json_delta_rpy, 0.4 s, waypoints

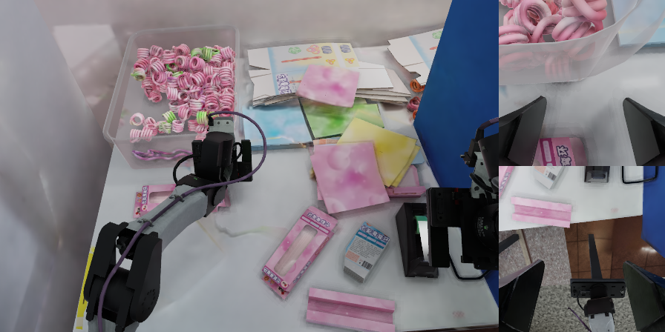R 274 -258 303, 47 0 -88, -2 -100 -1, 87. L 639 144 44, 87 0 -50, 0 -100 0, 86. Camera 6 -7 855, 61 9 -79, 5 -100 -7

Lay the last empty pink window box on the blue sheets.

{"right": {"position": {"x": -0.2, "y": -0.1, "z": 0.1}}, "left": {"position": {"x": -27.5, "y": 2.0, "z": -37.3}, "rotation": {"roll": 0.9, "pitch": 5.4, "yaw": 1.0}, "grip": 1.00}}
